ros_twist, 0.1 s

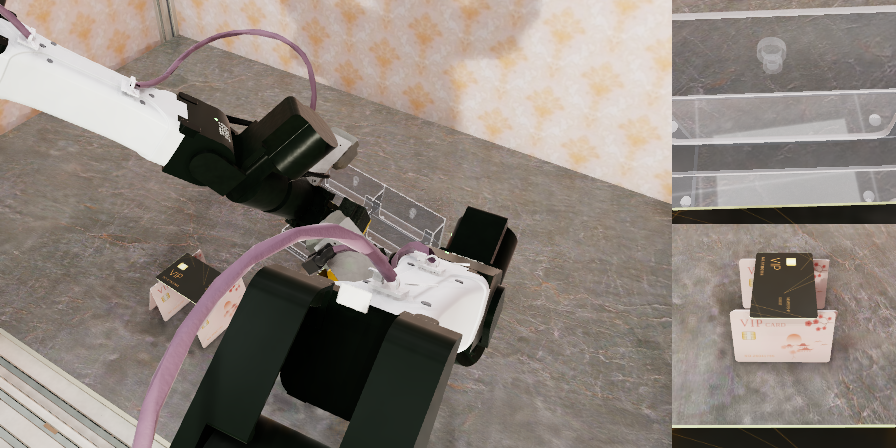R 235 -133 135, 6 90 -44, 100 -6 1, 85. L 426 -27 73, 71 -12 -70, -17 -99 0, 92. Camera -122 -392 652, 62 40 -68, 54 -84 0

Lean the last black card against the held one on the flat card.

right_twist: {linear: {x: 0.000, y: 0.000, z: 0.000}, angular: {x: 0.00, y: 0.00, z: 0.00}}
right_gripper: {position: 0.082}
left_twist: {linear: {x: 0.000, y: 0.000, z: 0.000}, angular: {x: 0.00, y: 0.00, z: 0.00}}
left_gripper: {position: 0.093}
